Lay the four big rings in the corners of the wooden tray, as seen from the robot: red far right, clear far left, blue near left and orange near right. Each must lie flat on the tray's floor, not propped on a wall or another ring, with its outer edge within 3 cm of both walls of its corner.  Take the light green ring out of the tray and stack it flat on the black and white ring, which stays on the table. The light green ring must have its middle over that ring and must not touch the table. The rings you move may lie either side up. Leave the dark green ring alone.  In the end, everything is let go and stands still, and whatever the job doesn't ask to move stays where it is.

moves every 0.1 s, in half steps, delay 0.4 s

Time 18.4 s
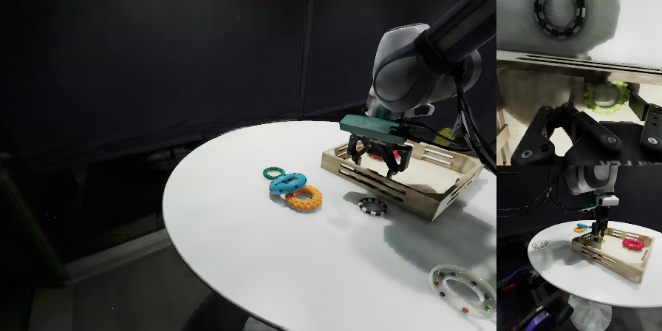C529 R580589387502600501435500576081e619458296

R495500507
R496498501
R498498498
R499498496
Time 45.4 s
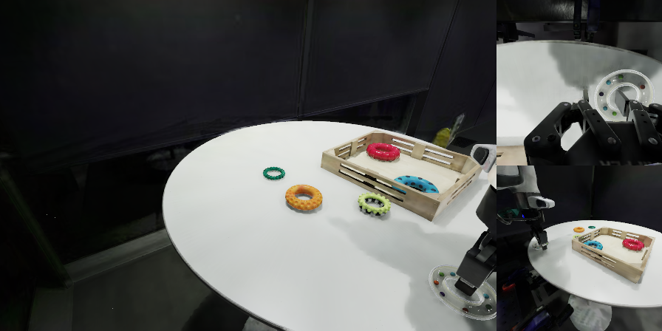C529 R586590310500600500414500449046e648439261

R500498500500500500460
R500498500500500500460
R500498500500500500460
R502498500500500500468
R502498500500500500477
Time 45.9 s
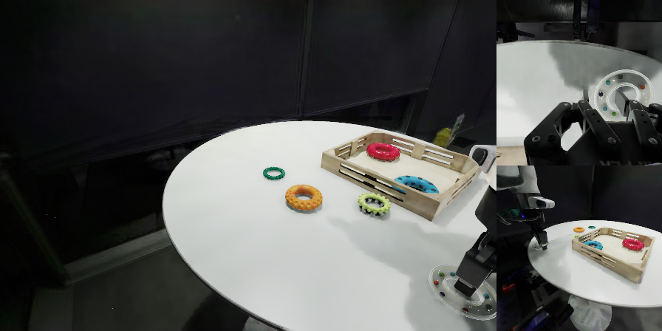C529 R586590310500600500414500449042e648440261

R502498500500500500478
R502484500500500500478
R502470500
R501430514
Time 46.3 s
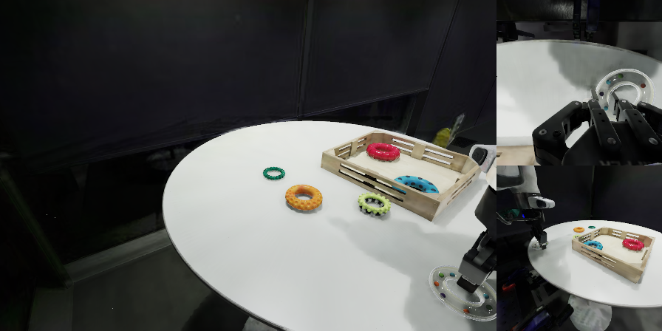C529 R586590310500600500414500449023e648439261

R501392528
R499376571
R498376606
R498412643
R498450665496494501490
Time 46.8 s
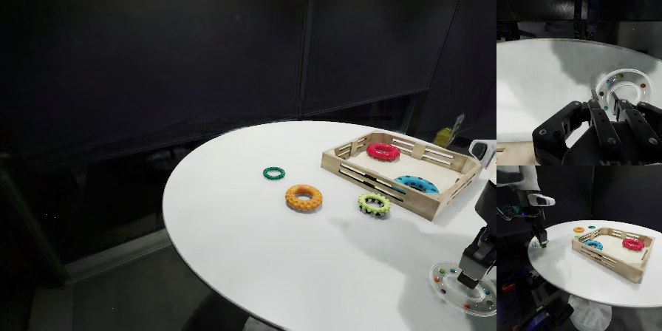C529 R586585312501600500414501450023e651439259

R497484678495494497490
R490508685493494495490
R482520688493494495490
R479522691493494495490
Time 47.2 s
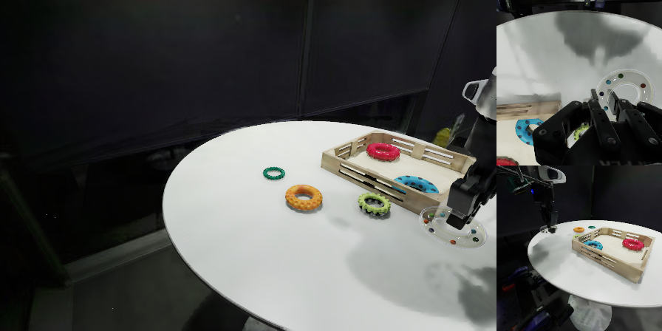C529 R585568330498600503413500451022e654439257

R477520692493492497490
R477518694493492497490
R477514694493494497490
R473514692494494499490
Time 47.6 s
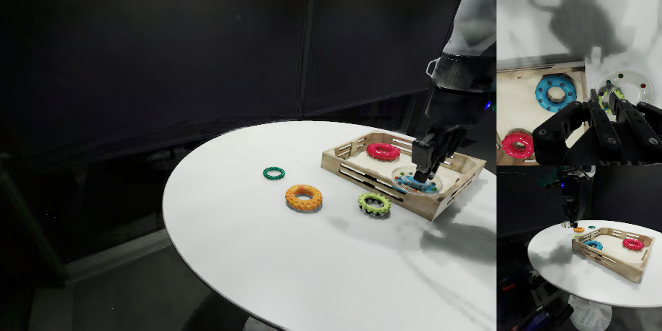C529 R585567357499600503413500452022e646441272

R472524674494494501490
R468536657492494501490
R470546611492494501490
R471550575493494503490
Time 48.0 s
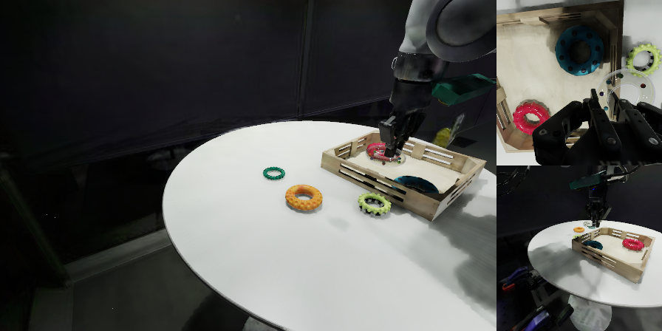C529 R585567385501600503413502451022e637448290

R472538538494494503490
R476520515494494503490
R478504502495494505490
R481496497495494505490
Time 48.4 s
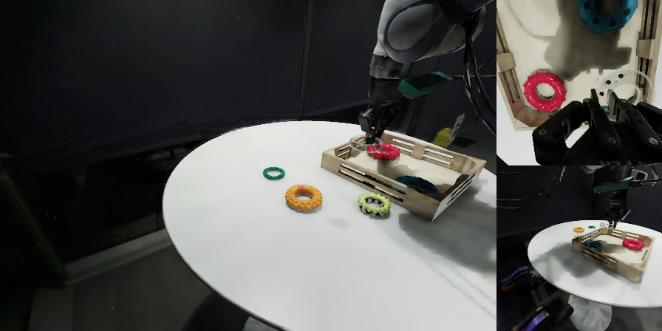C529 R584571404502600503413503451022e632457302

R483496495495494505490
R484500493495494505490
R487502494496496503490
R491504496
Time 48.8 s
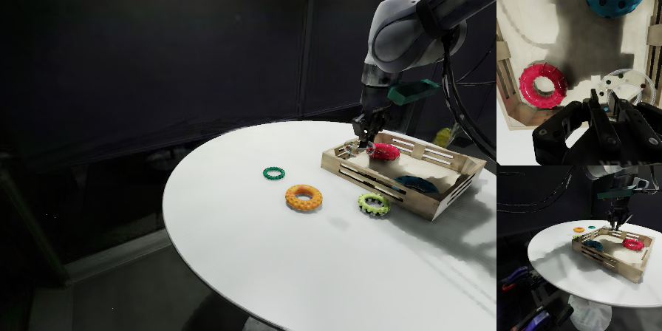C529 R583575408502600503413503451022e630461307

R493504497
R498504500
R500502502
hold
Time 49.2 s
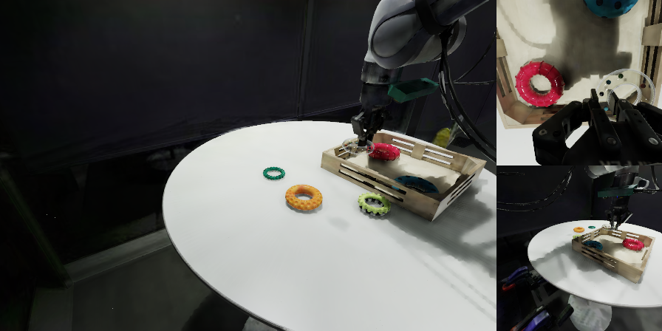C529 R581574407500600500414500449022e630461307

hold
hold
hold
hold
